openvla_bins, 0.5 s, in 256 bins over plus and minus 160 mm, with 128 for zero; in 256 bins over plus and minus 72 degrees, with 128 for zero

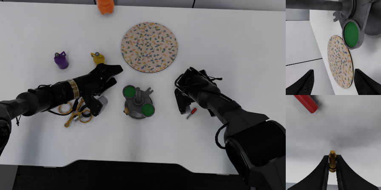R 229 8 873, 49 19 85, -20 -93 32, 9. L -86 -60 838, 78 -31 54, -36 48 80, 60. Camera 872, 0 -31 -95

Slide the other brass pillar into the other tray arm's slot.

129 128 128 128 128 128 0 128 128 128 128 128 128 155
